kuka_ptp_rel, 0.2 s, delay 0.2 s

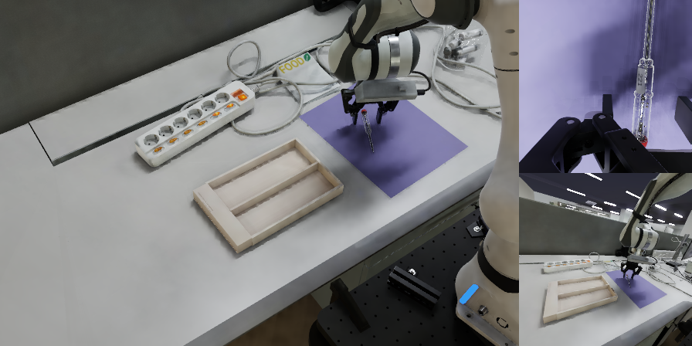R joints -2 34 -10 -125 18 158 2, 521 -141 20, 0 0 -100, 50 87 0, 56. Camera -228 680 1115, 53 -35 -77, -56 -83 0

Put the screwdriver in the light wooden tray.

GRIP(52.0)
